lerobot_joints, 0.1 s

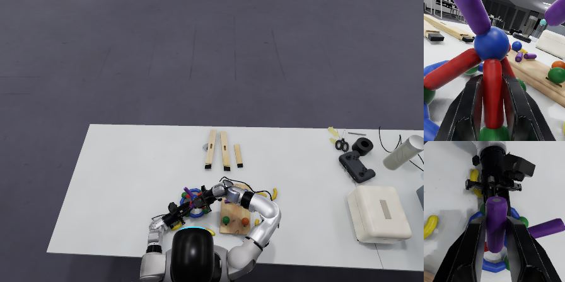R joints -83 -56 83 -10 44 7 45, 248 21 138, -10 67 -73, 85 44 29, 16. L joints 5 10 0 5 -20 5 -58, 277 42 52, 56 -83 0, -78 -53 33, 17. Camera -103 -45 1184, 54 -1 -84, -1 -100 0
{"right_j1.pos": -83.0, "right_j2.pos": -55.5, "right_j3.pos": 83.0, "right_j4.pos": -9.9, "right_j5.pos": 44.1, "right_j6.pos": 7.3, "right_j7.pos": 45.3, "right_grip.pos": 19, "left_j1.pos": 5.0, "left_j2.pos": 9.9, "left_j3.pos": -0.2, "left_j4.pos": 4.9, "left_j5.pos": -19.6, "left_j6.pos": 5.5, "left_j7.pos": -57.7, "left_grip.pos": 20}

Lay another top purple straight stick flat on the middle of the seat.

{"right_j1.pos": -85.8, "right_j2.pos": -60.2, "right_j3.pos": 86.5, "right_j4.pos": -15.3, "right_j5.pos": 45.2, "right_j6.pos": 18.5, "right_j7.pos": 45.3, "right_grip.pos": 0, "left_j1.pos": 5.0, "left_j2.pos": 9.9, "left_j3.pos": -0.2, "left_j4.pos": 4.9, "left_j5.pos": -19.6, "left_j6.pos": 5.5, "left_j7.pos": -57.7, "left_grip.pos": 0}
